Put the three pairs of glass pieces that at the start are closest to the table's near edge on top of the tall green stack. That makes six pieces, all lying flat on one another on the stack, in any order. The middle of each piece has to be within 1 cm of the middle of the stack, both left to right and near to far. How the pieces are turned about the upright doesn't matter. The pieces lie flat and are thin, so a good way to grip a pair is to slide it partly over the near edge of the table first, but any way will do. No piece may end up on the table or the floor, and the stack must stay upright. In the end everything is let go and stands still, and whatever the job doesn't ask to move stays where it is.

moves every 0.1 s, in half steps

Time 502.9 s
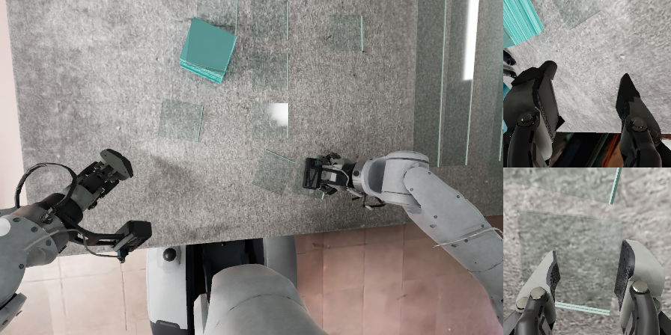C604 R577676226460591495518514597050e648583175 L467638238540581542443558442047e402533167

R484498441498490500500
R486500441500492500500
R486498443500492502500
R488498447498492502500
R491500451498492500500
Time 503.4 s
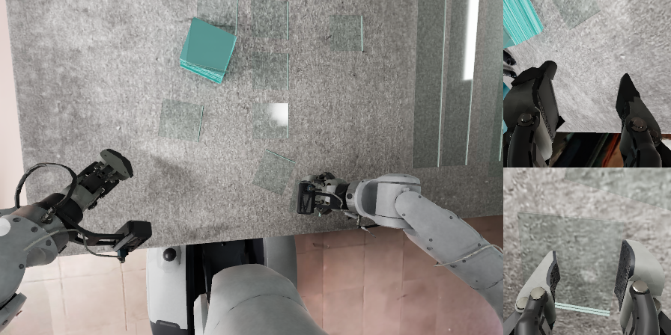C604 R574676213460591492511514598050e650581171 L467638238540581542443558442047e402533167

R491500457498494500500
R491498457498494500500
R494500460
R494500462500494500500
R494500464
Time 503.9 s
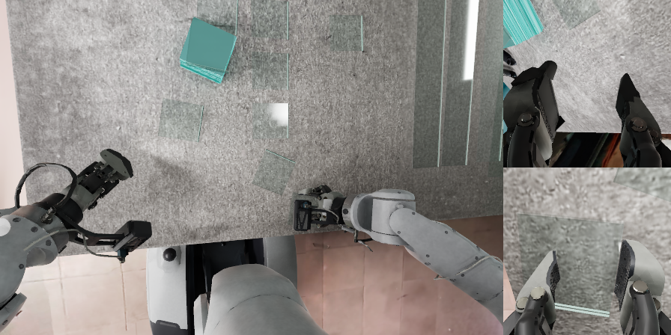C604 R572676205461591491507513599050e651580168 L467638238540581542443558442047e402533167

R494498462498494502500
R494498464498494502500
R496500464
R494500466498496500500
R497500468
